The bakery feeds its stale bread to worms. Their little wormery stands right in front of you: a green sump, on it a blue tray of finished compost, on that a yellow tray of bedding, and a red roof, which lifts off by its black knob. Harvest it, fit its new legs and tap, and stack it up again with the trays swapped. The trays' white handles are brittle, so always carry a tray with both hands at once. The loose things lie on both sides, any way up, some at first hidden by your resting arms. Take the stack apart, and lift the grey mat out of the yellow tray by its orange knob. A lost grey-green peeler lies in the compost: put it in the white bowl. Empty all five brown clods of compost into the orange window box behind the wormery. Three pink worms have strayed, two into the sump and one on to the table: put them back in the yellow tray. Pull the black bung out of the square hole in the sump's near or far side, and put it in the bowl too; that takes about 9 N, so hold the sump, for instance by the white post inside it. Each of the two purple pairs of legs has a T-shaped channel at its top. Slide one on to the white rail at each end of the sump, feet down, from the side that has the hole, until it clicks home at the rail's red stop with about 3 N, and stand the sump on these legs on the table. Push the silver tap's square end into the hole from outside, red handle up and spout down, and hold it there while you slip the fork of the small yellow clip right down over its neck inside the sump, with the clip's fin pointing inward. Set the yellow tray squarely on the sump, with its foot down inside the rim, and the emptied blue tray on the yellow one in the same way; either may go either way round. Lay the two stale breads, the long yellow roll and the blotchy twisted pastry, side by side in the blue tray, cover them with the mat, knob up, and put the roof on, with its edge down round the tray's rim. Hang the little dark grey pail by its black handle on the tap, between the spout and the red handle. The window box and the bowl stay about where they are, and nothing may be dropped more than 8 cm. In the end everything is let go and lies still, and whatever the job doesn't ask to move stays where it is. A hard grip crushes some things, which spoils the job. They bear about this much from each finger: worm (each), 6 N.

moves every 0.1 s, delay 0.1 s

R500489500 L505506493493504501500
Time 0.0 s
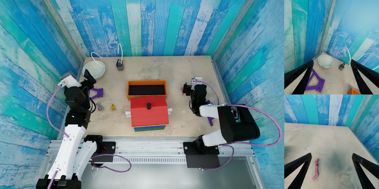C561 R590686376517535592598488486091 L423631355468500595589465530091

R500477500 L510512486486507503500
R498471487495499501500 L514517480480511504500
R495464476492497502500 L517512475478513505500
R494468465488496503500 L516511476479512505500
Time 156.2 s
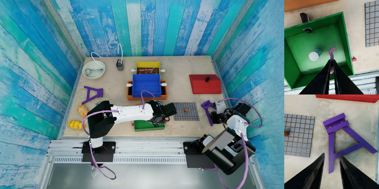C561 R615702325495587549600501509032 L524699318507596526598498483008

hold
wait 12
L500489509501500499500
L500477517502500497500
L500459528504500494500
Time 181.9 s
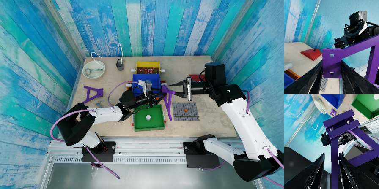C561 R539629330407532519505561421031 L532647337595486529520454414039

R518498487498496498500 L480486491514502513490
R505507485495495498500 L481490489515504516490
R502508489495496499500 L478492490517504520490
R501505492497497499500 L477488489518504521490
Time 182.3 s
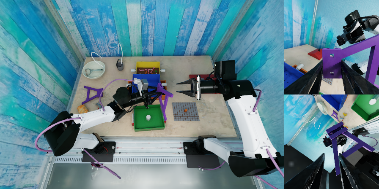C561 R544627329407533518506562421031 L525642335595492529525467409039

R501503494497498500500 L478485488519505521490
R501503495497499499500 L477487487519505522490
R501502496 L477491487518505522490
R501501497 L476493487518505523490
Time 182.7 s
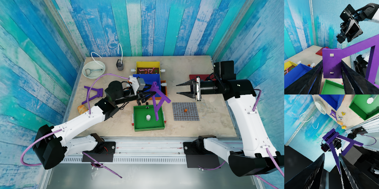C561 R544628328407533516508560421031 L517636334595506529530495405039

L475493486517505523490
L474491485517505522490
L473490484517505522490
L473490484517505522490
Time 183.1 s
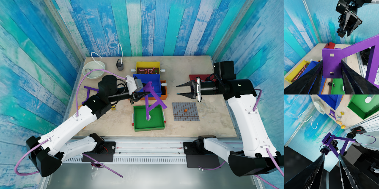C561 R544628327407534515509559420031 L510632332593521531528518406039

R495511500501499494500 L472489485518505522490
R489522499502499487500 L471490486518504522490
R484534499503499480500 L470491487518503522490
R481542500503499475500 L470490487517502521490
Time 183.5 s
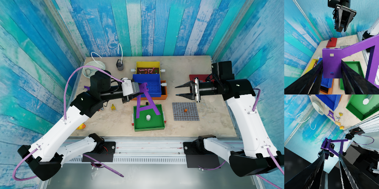C561 R541631325409541511517559421031 L502627329588533533518541411039

R483547505504502473500 L469490488517502521490
R484549508505504472500 L468489488518501521490
R485551511505505472500 L468489488518501521490
R485550513506506472500 L468489488518501521490
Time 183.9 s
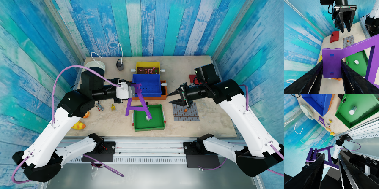C561 R533643321422562506537554425031 L494623327581543540508560420039

R486548514506506472500 L468488488518501521490
R486547513507506472500 L468488489518501521490
R486546513508506473500 L468488489518501521490
R485544512509506474500 L468488489518501521490
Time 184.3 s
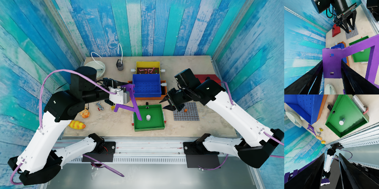C561 R527657320441581504554543428031 L486618325572549549494574434039

R485541513510506474524 L468488489517501521490
R484540513510506474524 L468487489517501521490
R483537513511506475514 L468487489518501521490
R484534512512505476500 L469487489518501521490
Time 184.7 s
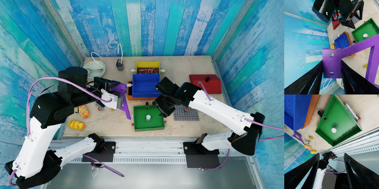C561 R521670318464593505566529431055 L478614324562552559479583448039

R485534511512505475500 L469487488518502522490
R487535509511504475500 L469485489518501521490
R488536508511504474500 L469485490518501521490
R493535505510504473500 L470486491518501520490
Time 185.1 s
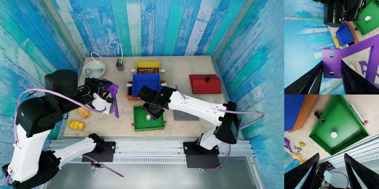C561 R512682319485598510573518434056 L470610321552552567461585465039

R500524504509504478500 L476490493513500515490
R504521504509504480500 L484494495508500510490
R508518504508503481500 L491496496504500505490
R506519504508503481500 L496498498502500503490
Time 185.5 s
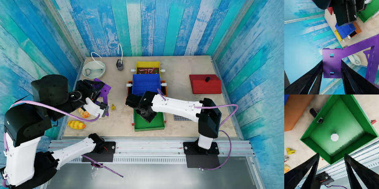C561 R508689319501599514576508435056 L464607319546550573451583474039

R508517503507502483500 L498497498
R512514502506502487500 L498497498
R513511503506502490500 L498497498
R513511504506502492500
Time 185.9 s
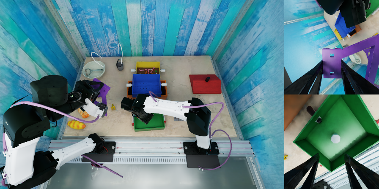C561 R507693319508599515576503435056 L464607319546550574450583475039

R512513504506502492500
R512514504505502492500
R512517504505502492500
R512519504505502493500
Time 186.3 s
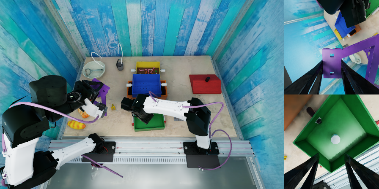C561 R507694319509598515576502435056 L464607319546550574449583475039

R512518505506502493500
R511515506506502494500
R509511506506502494500
R509510506506502494500
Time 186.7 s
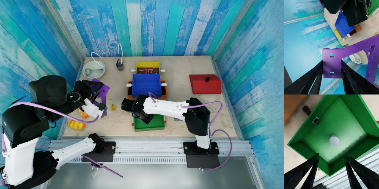C561 R508696319510598515576502435056 L464607319546550574449583476039

R509510506506502494500
R509510506506502494500
R508509504505502495500
R506505503504502496500
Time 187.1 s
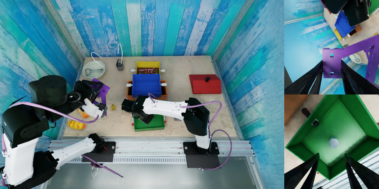C561 R509698320513598517576501435056 L464607319546550574449583476039

R503501502503501498500
hold
hold
hold
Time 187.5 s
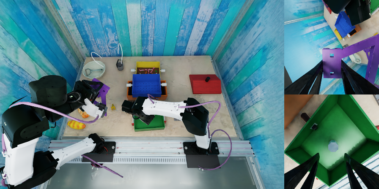C561 R510699321516597520575501434056 L464607319546550574449583476039

hold
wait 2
R503508500
R504515502
R505518503498500500500
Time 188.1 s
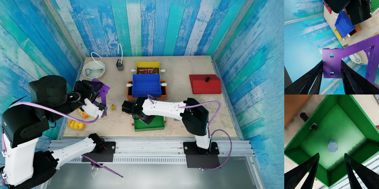C561 R512701320517597519575500434056 L464607319546550574449583476039

R501514505
R499512506
R500512506
R501511506
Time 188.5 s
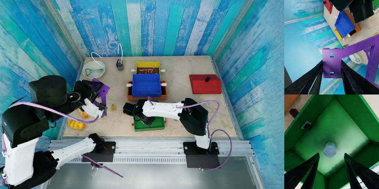C561 R512705320517597520575500434056 L464607319546550574449583476039

R501511506
R501509506
R501509506498499500500
R501509506
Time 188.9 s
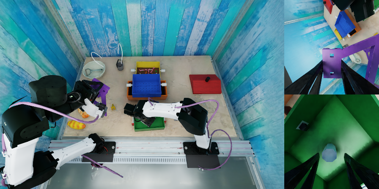C561 R512707320517597520575500433056 L464607319546550574449583476039

R501507506
R501504505
R501502504
R501501504
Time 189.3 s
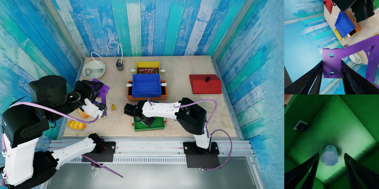C561 R512709321517597519575500433056 L464607319546550574449583476039

R501501504
R501501504
R501501503
hold
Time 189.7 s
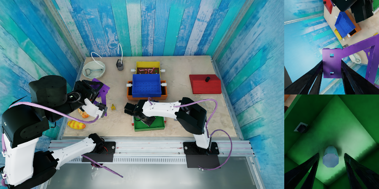C561 R513709322518597519575499434056 L464607319546550574450583475039

hold
R498501499
hold
hold
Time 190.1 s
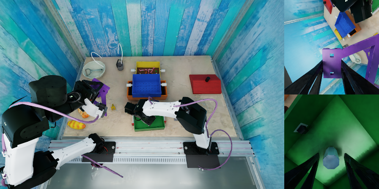C561 R513709322517597518575499434056 L464607319546550574450583475039

R499499500500500501460
R499499500500501501460
R500499500500501500462
R500499500500500500474
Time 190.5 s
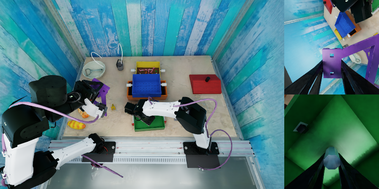C561 R513709322517597518575499434026 L464607319546550574450583475039

R500499500500500500475
R500499500500500500475
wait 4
R500496500
R500493500
R500483500
R501474500
R507466493501495503490
R515461486502490506490
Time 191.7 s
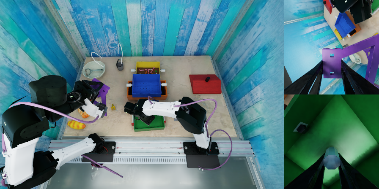C561 R512708322516597517576499435026 L464607319546550574450583475039

R522454478502484509490
R522448475503481512490
R510457482504484512490
R507460483504482512490
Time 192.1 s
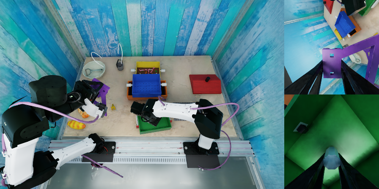C561 R520697316507598518583504445026 L464607319546550574450583475039

R509461483504480512490
R508467486504483510490
R506458490504482513490
R506454493504480513490
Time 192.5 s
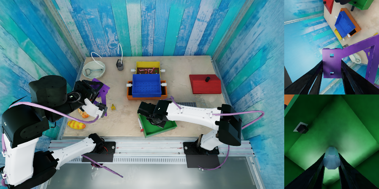C561 R523688312495598519590513457026 L464607319546550574450583475039

R508463493503483510490
R511460499503482511490 L510507500
R513458506503482511490 L520513500
R510464506503485510490 L517514502
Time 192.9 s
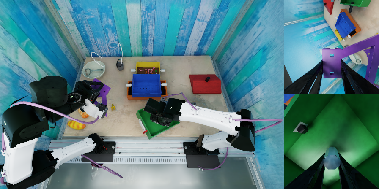C561 R526679312484597517594521472026 L468608316550550570448582478039

R509462510505483511490 L517517508501492499490
R506460514505481513490 L520517511502490498490
R504459518505482514490 L526519508502492498490
R503457522507482516490 L527519510503491497490
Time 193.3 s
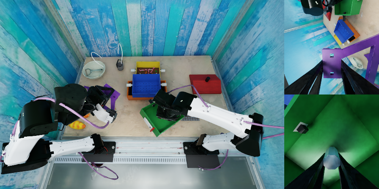C561 R532674317478597513595524482026 L476615315551553568446581478039

R502459521507479517490 L530519511503490497490
R503461521507479517490 L530519510503491497490
R503462523507479517490 L533520509503492497490
R501463524508477518490 L534521509503493496490
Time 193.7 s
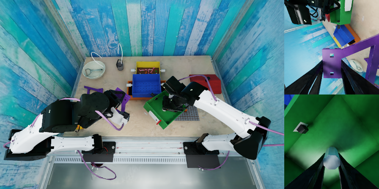C561 R537669325468594510594532494026 L486622316547553571446581476039

R499466523508477518490 L533520508503494496490
R497471526508476517490 L534520507503494496490
R495475527507476517490 L536520506503494496490
R493475525507477516490 L532518505503495496490
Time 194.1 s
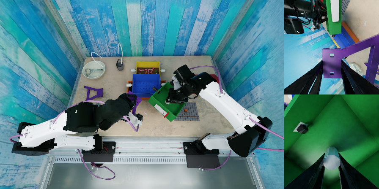C561 R541665334457590505590542508026 L498630317546553572447581475039

R483484519508477517490 L529517506503495497490
R475490511508478517490 L525516506503495497490
R473493505507481517490 L520512505503496498490
R476489505508487515490 L511509504503496498490
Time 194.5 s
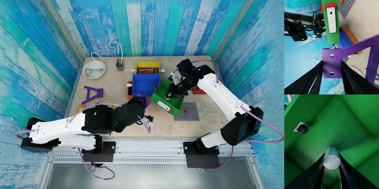C561 R539666338450587496584549522026 L507636317546552573448582474039

R481486506508491513490 L504504504503496499490
R485485505508494511490 L502506509502497499490
R486486505507496510490 L503509513502497500490
R487486505506497509490 L505512515502497501490
